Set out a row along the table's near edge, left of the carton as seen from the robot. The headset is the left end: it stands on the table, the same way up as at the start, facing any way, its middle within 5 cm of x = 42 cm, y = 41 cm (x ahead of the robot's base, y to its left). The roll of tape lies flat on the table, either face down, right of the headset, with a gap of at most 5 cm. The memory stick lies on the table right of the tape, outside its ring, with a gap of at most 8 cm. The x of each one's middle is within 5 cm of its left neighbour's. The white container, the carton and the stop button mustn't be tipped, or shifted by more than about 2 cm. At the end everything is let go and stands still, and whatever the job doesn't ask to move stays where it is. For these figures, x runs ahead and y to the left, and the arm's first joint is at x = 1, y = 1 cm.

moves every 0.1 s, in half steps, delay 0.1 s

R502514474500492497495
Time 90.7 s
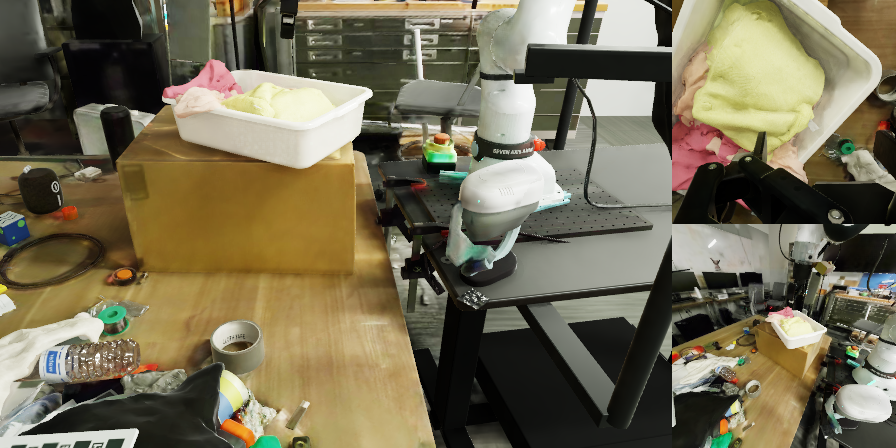C530 R478545486488599508507509401089e601472517

R504528446500484497495
R505540422499478494500
R503534431498480496500
R499536426495480496495
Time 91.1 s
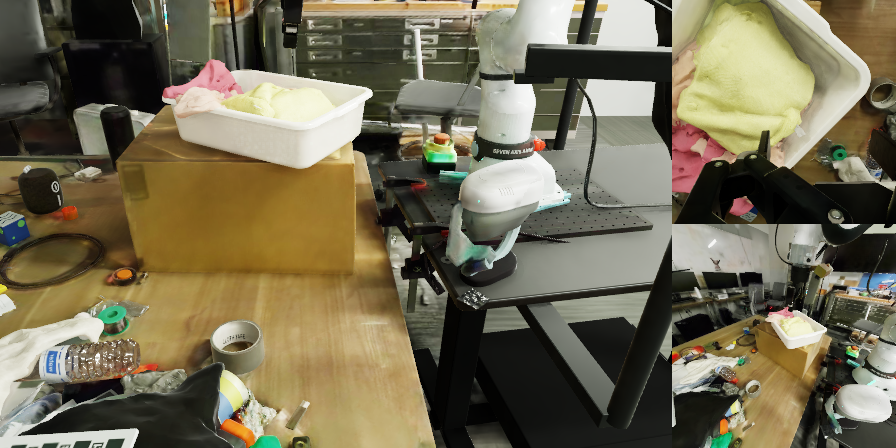C530 R480548480489599508513510401084e600472516

R498538424494478495495
R499540413494474495500
R497532429495478496500
R496532423495478496495
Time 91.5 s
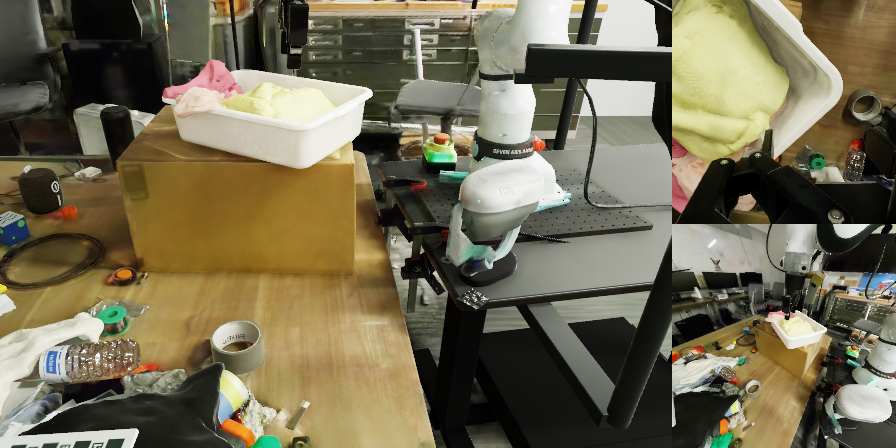C530 R481554470491599507523509403079e596472515

R494532419494478495495
R495536408494474495500
R493528424494480495500
R493530421494478495495
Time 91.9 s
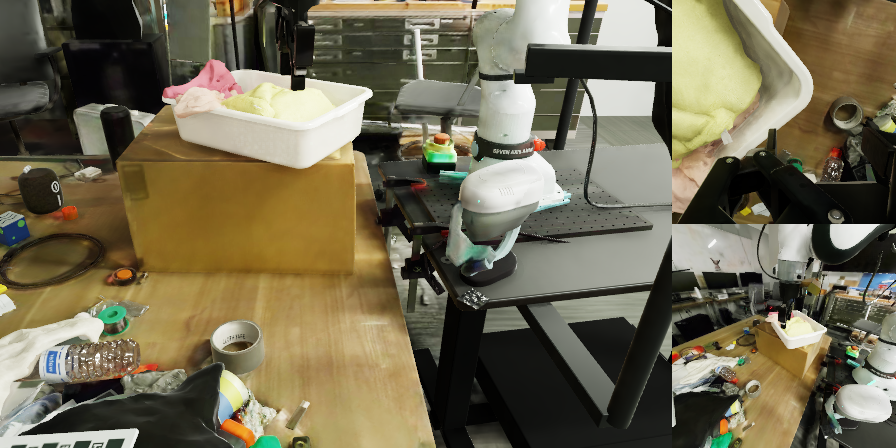C530 R482559460492600506532508406074e591472514

R493532418495476494495
R494536406493474493500
R493528421494480495500
R491534420494478495495
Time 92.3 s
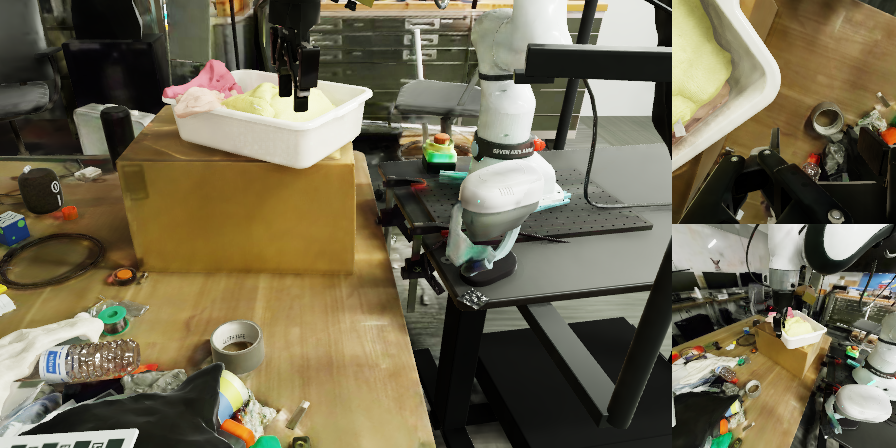C530 R483565450495600504542506410068e585472511

R491540420495476494495
R492546413493474493500
R491538427494478495500
R490542429494478495495
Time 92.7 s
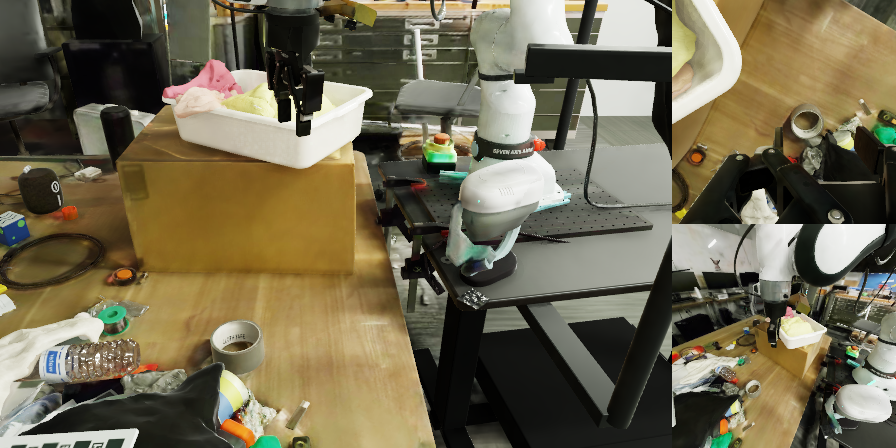C530 R484571440497600503551504414063e578473509

R488548427495478496495
R491554420495474496500
R489544433497480498500
R487550436498480499500
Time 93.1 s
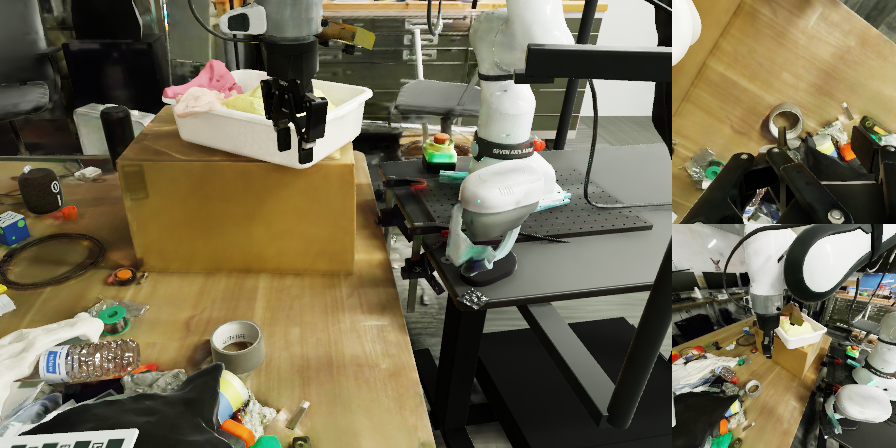C530 R485579431500600500559500420058e571475505

R484554437499478502500
R485564432500476503500
R487550443500480503500
R487556443499480502491
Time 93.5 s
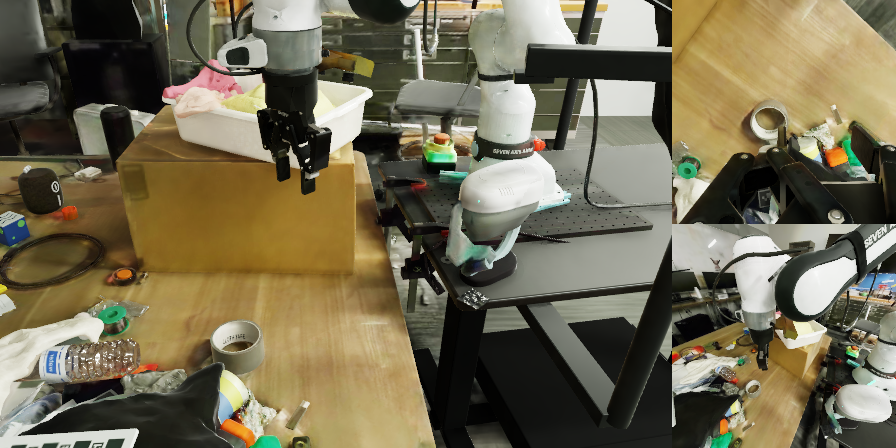C530 R485587423501600501566500425058e564478502

R485560442498480503491
R483570438498478503494
R485556449498482503500
R486562448498482503500
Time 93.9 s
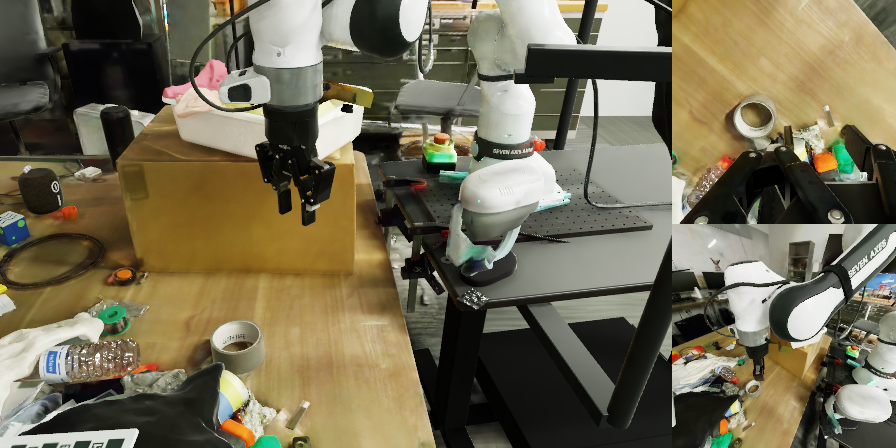C530 R486597417501600500572499431049e558481498

R484566447499480504500
R484574444499478504500
R485560452499482502500
R485564449499480502491
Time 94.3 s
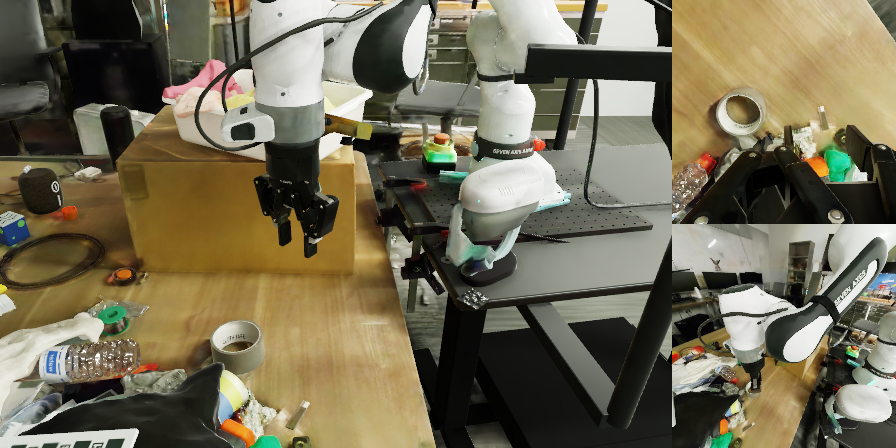C530 R486607411501600501578500437049e552486494

R483568448498480503491
R482576443498478503494
R482560453498482503500
R482566453499482504500
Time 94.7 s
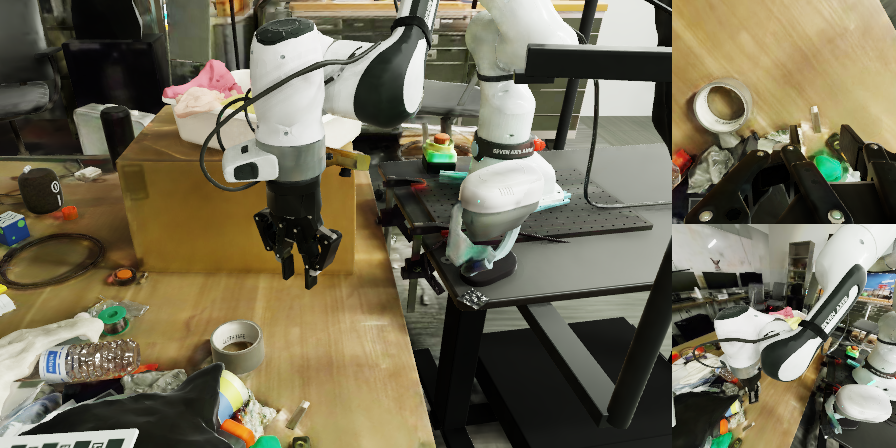C530 R487617405502600501583499444040e546492490

R479568450499480504500
R480578446499478504500
R481562452499482504500
R481568452498482503494
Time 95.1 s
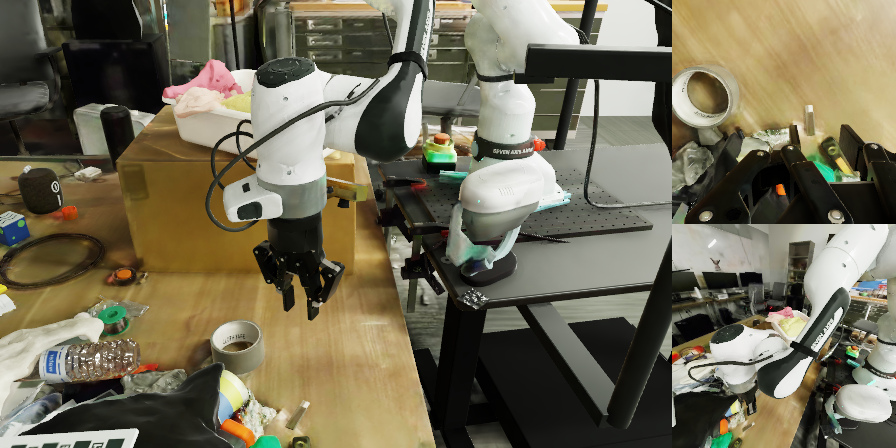C530 R487627400502600501587499450040e541499485

R479572450496484505494
R478576449498482506500
R478564455498486506500
R479560458498488506500
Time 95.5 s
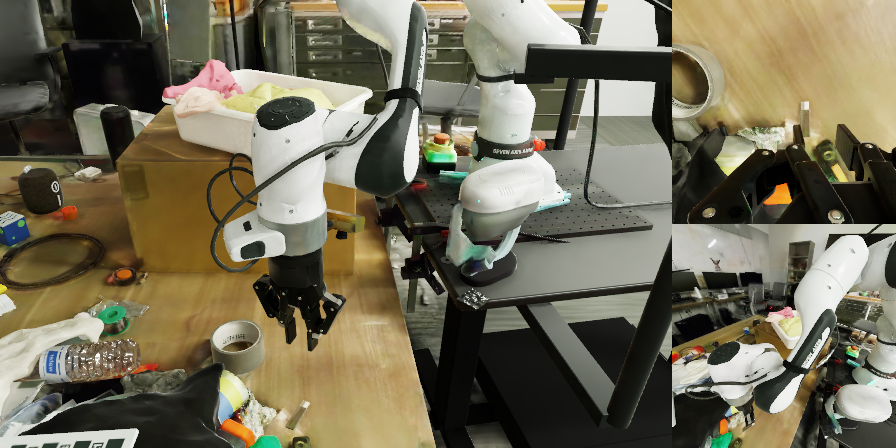C530 R487637395502600501590498456034e537506480

R477550461498490506500
R476544465498490506500
R478538469498492506500
R478532472498492506500
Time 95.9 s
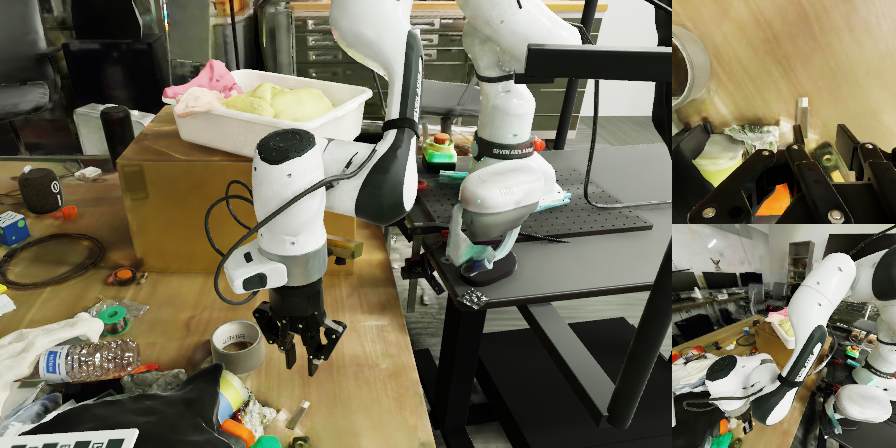C530 R487645391502600501591498459034e534513476

R479526475498494506500
R479522478499494504500
R478520479498494506500
R480518480498494506500
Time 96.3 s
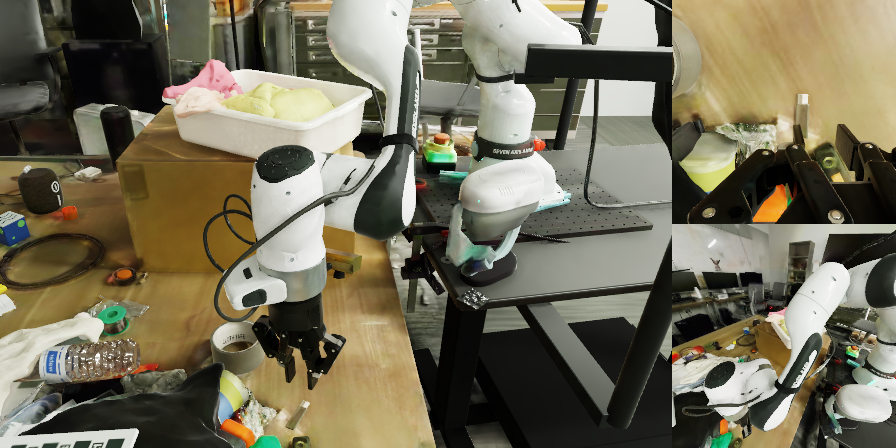C530 R487649389502600500592498460034e533517474

R481518482498494506500
R483514483499494504500
R482508484498494506500
R482504487500494507500
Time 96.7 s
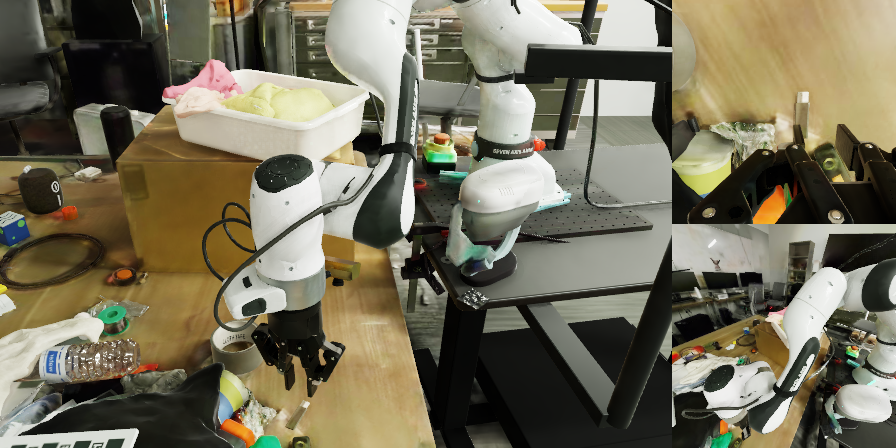C530 R487651388503600500592498461034e533519473

R483502490500496507500
R483500490501496506500
R481500492499496504500
R481500492499496504500
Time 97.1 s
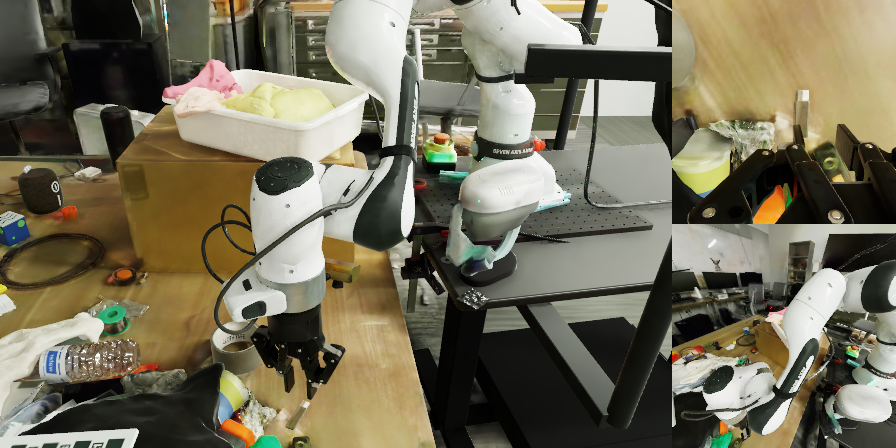C530 R487652387502600500592498462034e533519473

R483500493499496504500
R485500494499496504500
R485500494499496504500
R485500494499496504500
R485500494499496504500
R485500494499496504500
R486500495
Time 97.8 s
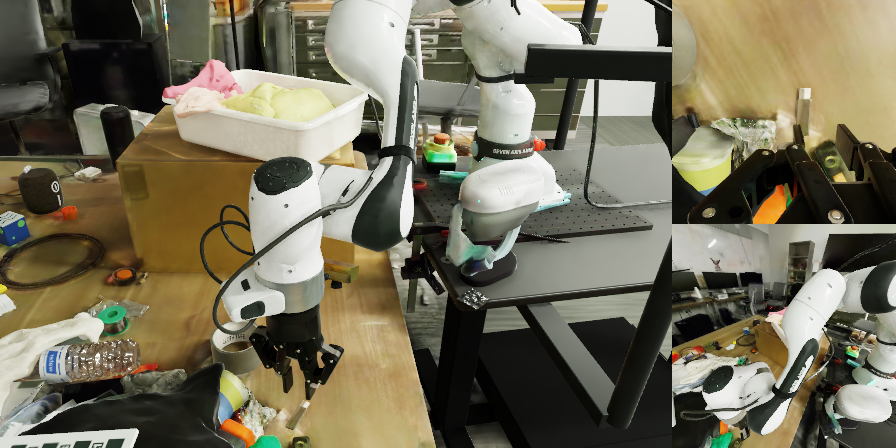C530 R486652387502600500592498462034e533520473

R492502494
R496502495
R498502496
R498500496
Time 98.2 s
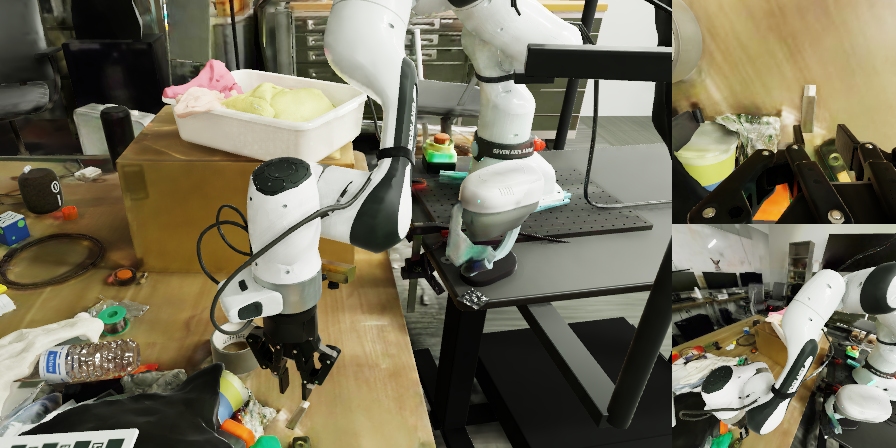C530 R485652387501600500593499463034e533520473

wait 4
R502524501
R504544505
R505556506
R505556504
R502548501
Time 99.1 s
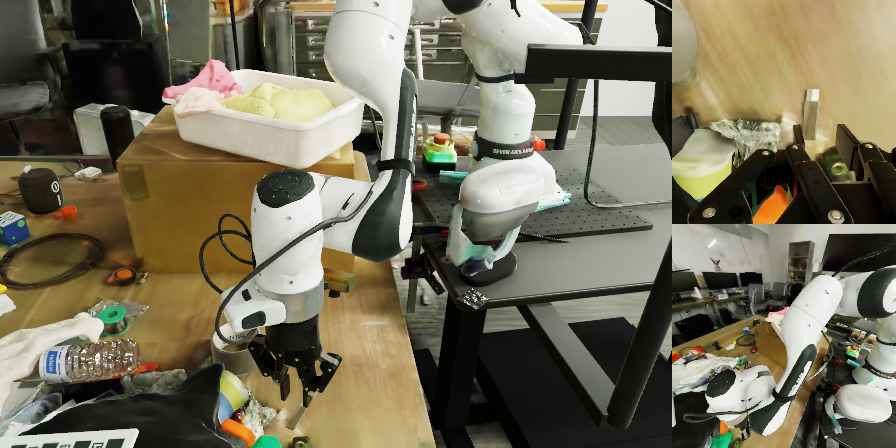C530 R485657387500600500593500464034e532523472

R500532497
R498522496
R498516496
R498512499
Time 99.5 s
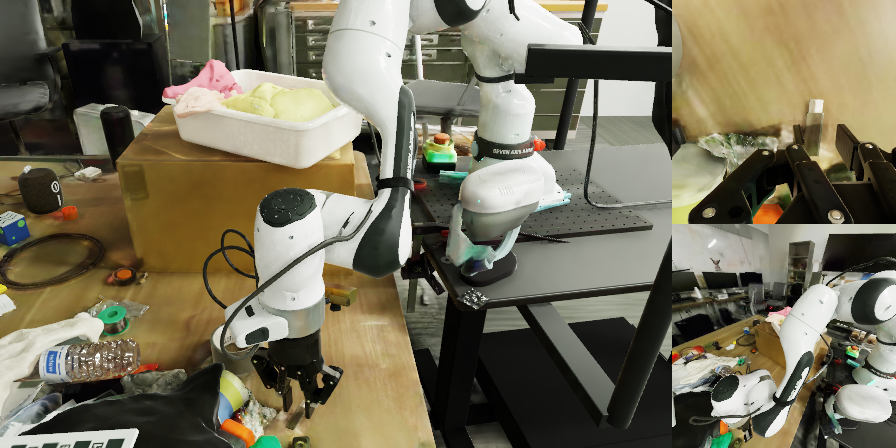C530 R486663388501600500593500464034e531526470

R498512499
R500510500
R500510500
R500510500
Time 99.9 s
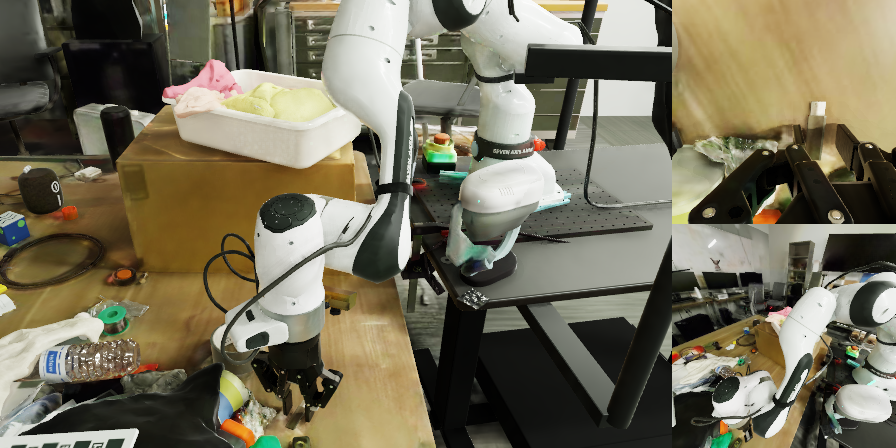C530 R486664388500600500593500464034e531528470

R500510500
R500510500
R500512500
R500512500
R500512500
R500512500
R502512501
R502512501
R502510501
R502512501
R502512501
R502512501
R502512501
R502512501
R502512501
R502512501
R502512501500506500466
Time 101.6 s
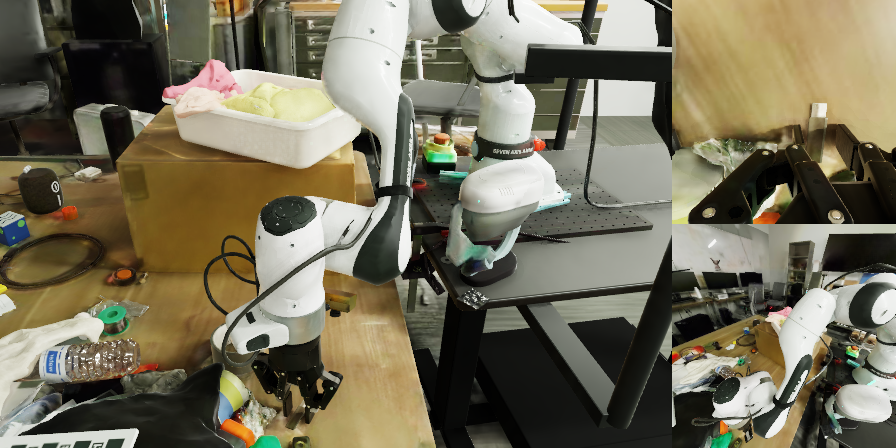C530 R485665388500600500593500464034e531528470

R502512501500506500466
R503512500500504500469
R512510497500504497480
R500500500500500500486
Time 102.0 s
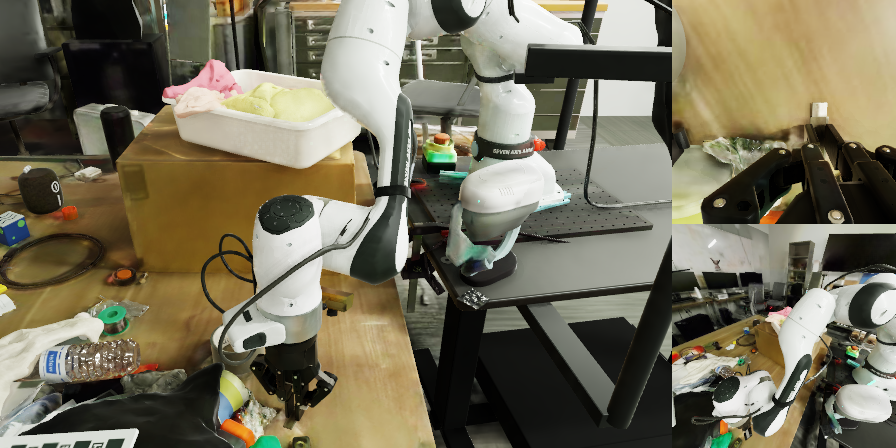C530 R484665388499600500593501464014e531528470

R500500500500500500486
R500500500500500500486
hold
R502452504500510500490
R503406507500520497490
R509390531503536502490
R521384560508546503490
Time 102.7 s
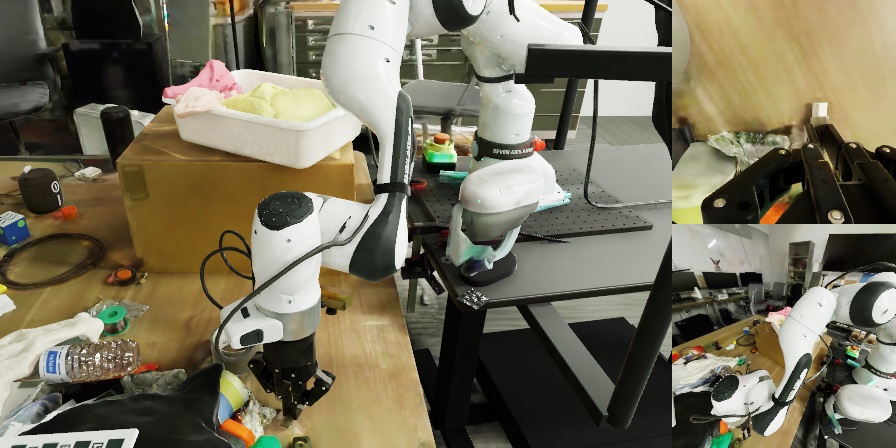C530 R482662387498600499592502461014e532526470

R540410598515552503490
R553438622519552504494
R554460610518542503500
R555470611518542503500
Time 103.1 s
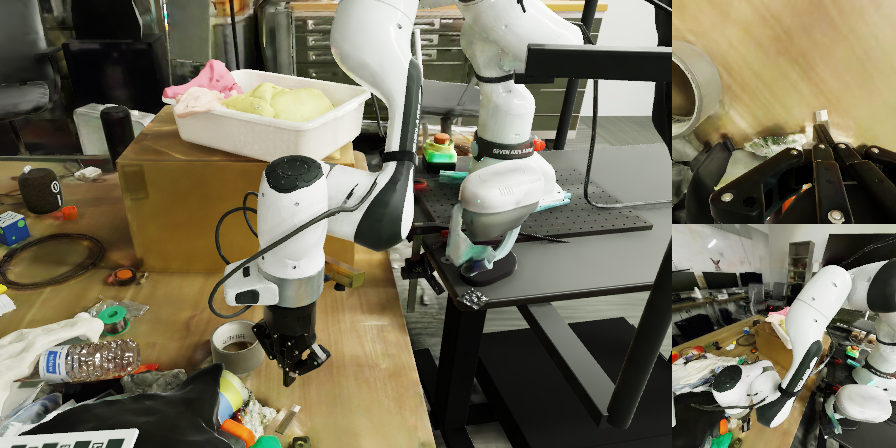C530 R483652394494600503581507442000e535516472

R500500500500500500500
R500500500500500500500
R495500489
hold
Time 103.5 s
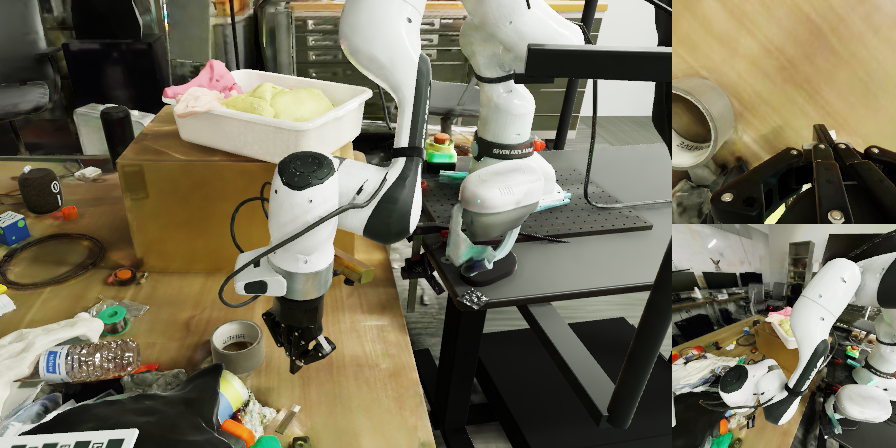C530 R484652399493600507577510438000e538513472

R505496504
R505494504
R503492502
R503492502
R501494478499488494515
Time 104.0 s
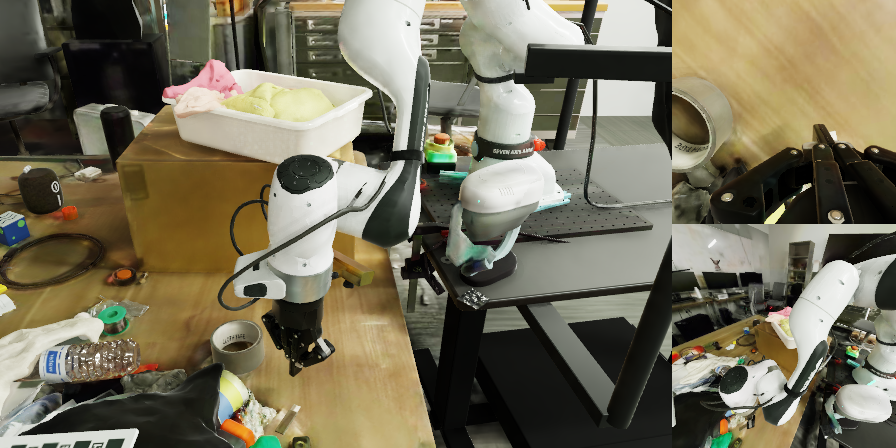C530 R484653399493600507577510437000e537514472

R499496460496478492515
R499500447495472489511
R502500460497480488500
R502500467498482486514
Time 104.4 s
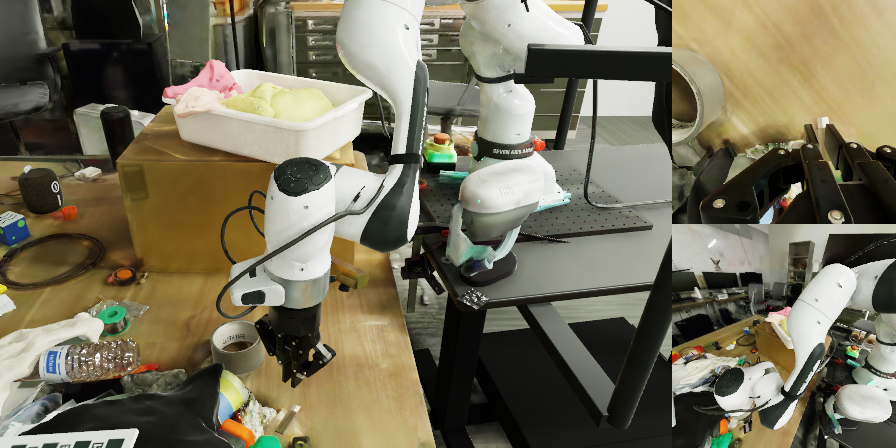C530 R483653393492600504583508445015e537516471

R502498474499484487514
R503496475499486487514
R505494476499488487500
R507492480499488487500
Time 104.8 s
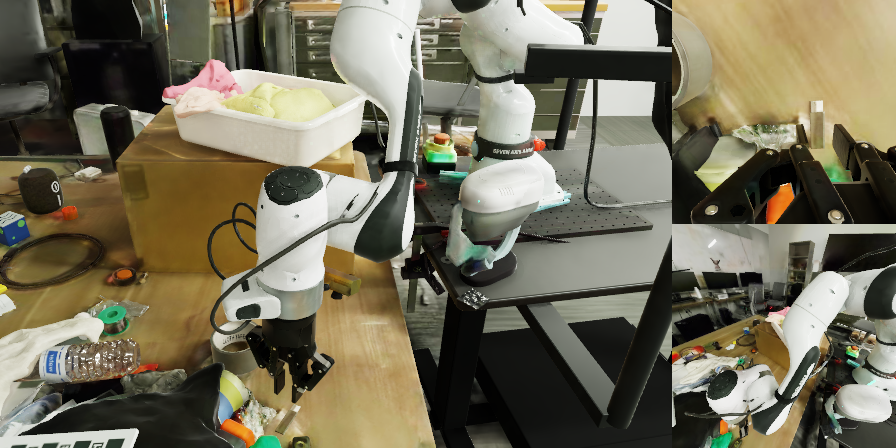C530 R482655388494600502588506452029e535521470

R508492481499490487500
R509492484499490487500
R509490484501490486500
R510490490499492487500
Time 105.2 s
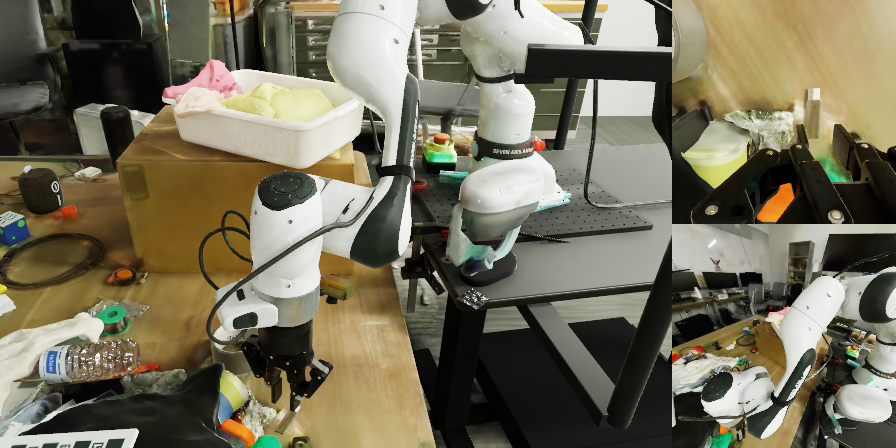C530 R481655385495600500590505457029e534523469

R509488494501496488500
R510488500501498488500
R513488502501500488500
R515486503501500488500
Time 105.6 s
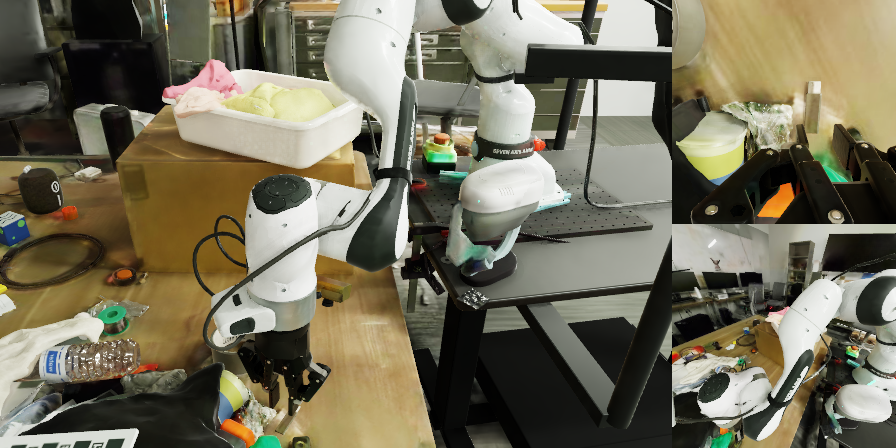C530 R481656383496600500592504460029e533525469

R515486503501500488500
R514486505501500488500
R514486505501502488500
R515486506503502490500
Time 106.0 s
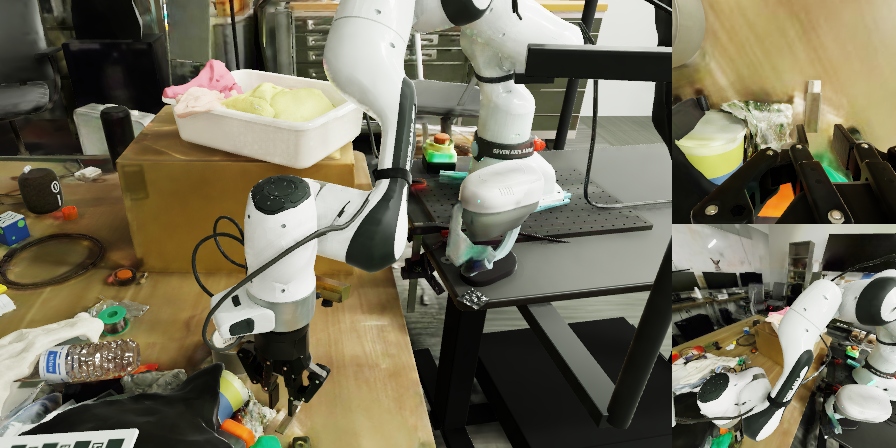C530 R480656383496600500592503460029e533526469

R516486505503502490500
R516486505503502490500
R515486503500500490500
R515486503500502490500
R515486503500502490500
R522500514501498486500
R528510520502496484500
R531516525501494481500
R528518523502496484500
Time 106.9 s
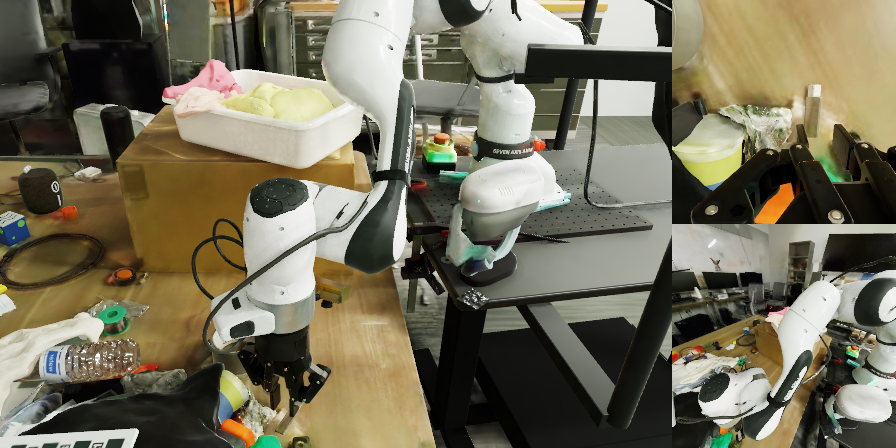C530 R481658384498600500592502461029e532526469

R526516519501498486500
R523510512499500487500
R523502506498500489500
R518498503497500490500
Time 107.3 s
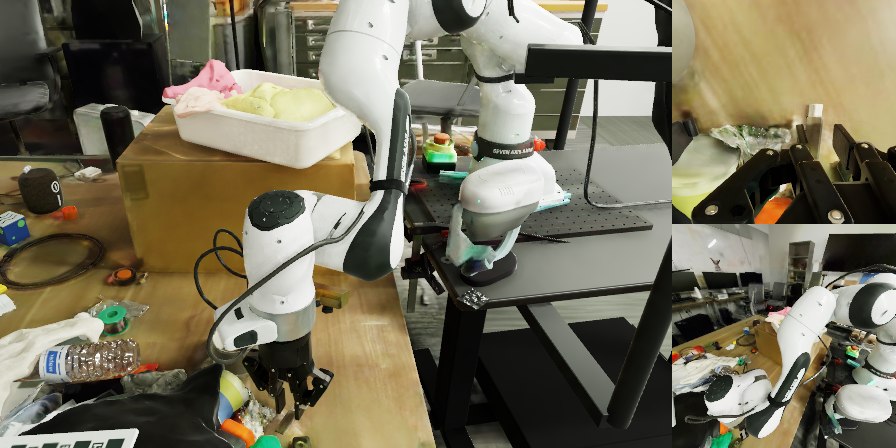C530 R483662387500600502593500463029e531529470

R516496502497500490500
R514494501496500492500
R513496499496500492500
R513496499496500492500
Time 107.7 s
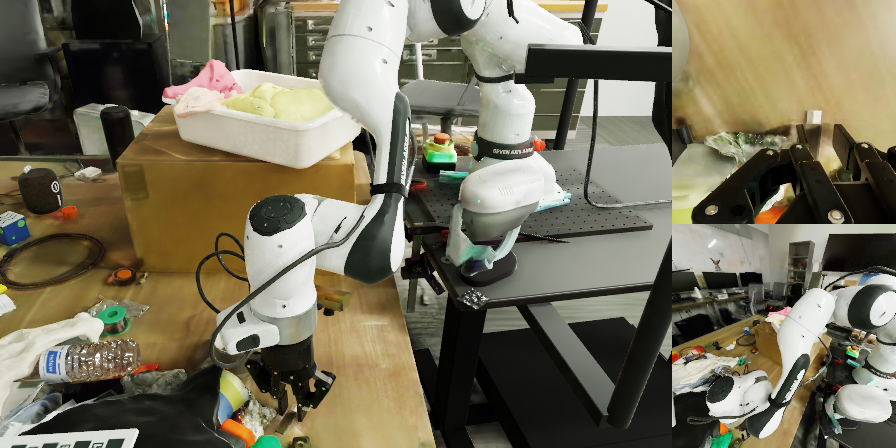C530 R483664387501600502593500463029e531529469

R513498499496500492500
R511498498496502492500
R508496499497502493500
R508492499497502493500
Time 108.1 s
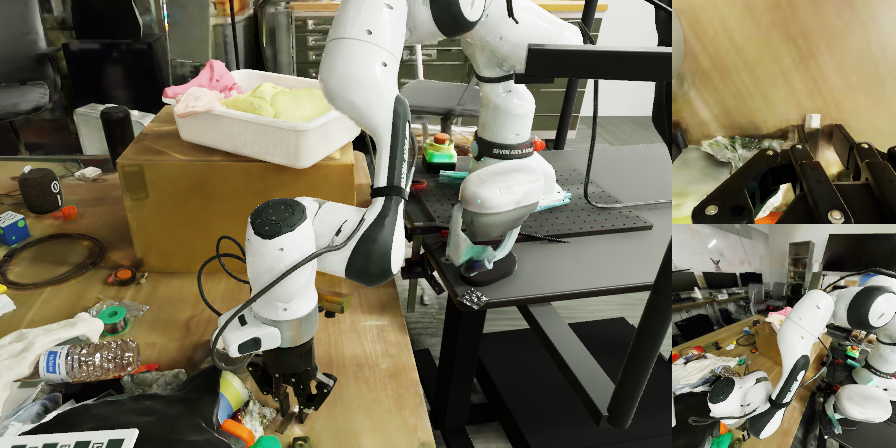C530 R484665387502600502593499463029e531530469

R508492499497502493500
R508492499497502493500
R508492499497502493500
R508492499497502493500
R508492499497500493500
R508494499
R506494499
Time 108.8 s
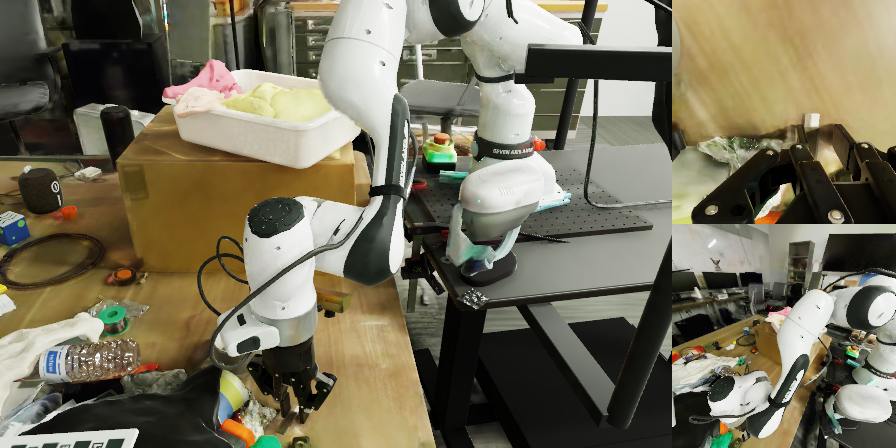C530 R484665387503600501593498462029e531530470

R506496502
R506496502
R506496502
R504494501
R504494501
R504494501
